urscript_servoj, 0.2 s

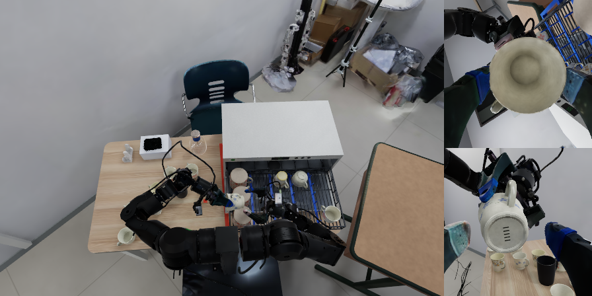R joints -11 57 -30 97 12 44 67, 176 -74 315, 19 90 39, 98 -18 -5, 70. L joints -58 -48 66 106 54 10 -67, 174 -13 315, -40 -82 -42, 55 15 -82, 65. Camera -129 16 1263, 50 -2 -87, -7 -100 -2
servoj([-0.1970, 0.9880, -0.5195, 1.6888, 0.2108, 0.7727, 1.1686]) # right
rq_move(58) # right
servoj([-1.0138, -0.8360, 1.1575, 1.8492, 0.9454, 0.1829, -1.1696]) # left
rq_move(75) # left

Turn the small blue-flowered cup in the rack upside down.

servoj([0.0261, 1.0116, -0.7662, 1.6376, 0.1501, 0.7749, 1.2466]) # right
rq_move(56) # right
servoj([-0.9858, -1.0132, 1.0751, 1.9577, 0.9781, 0.3920, -1.1758]) # left
rq_move(189) # left
